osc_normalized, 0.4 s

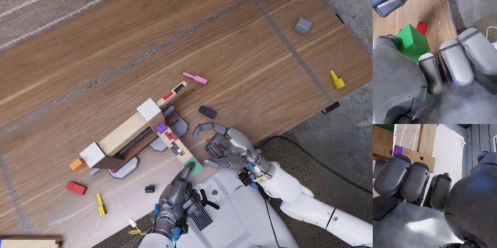R 417 -58 208, 24 83 50, -97 16 19, 56, tips -27 -131 240, -26 -194 239, -4 -138 138, 19 -142 130, 32 -145 124. L 397 -26 94, 28 -96 -4, -7 2 -100, 38, tips -50 144 230, -49 191 231, -18 138 131, 4 142 127, 22 144 123. Camera 386 2 768, 18 -11 -98, -54 -84 0

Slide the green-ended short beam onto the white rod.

[0.000, 0.000, 0.000, 0.000, 0.000, 0.000, -0.22, 0.000, 0.000, 0.000, 0.000, 0.000, 0.000, 0.000, 0.000, 0.000, 0.000, 0.000, 0.000, 0.000, 0.000, 0.000, 0.030, 0.000, 0.006, 0.000, 0.000, 0.000, 1.00, 0.000, 0.000, 0.000, 0.000, 0.000, 0.000, 0.000, 0.000, 0.000, 0.000, 0.000, 0.000, 0.000, 0.000, 0.000]
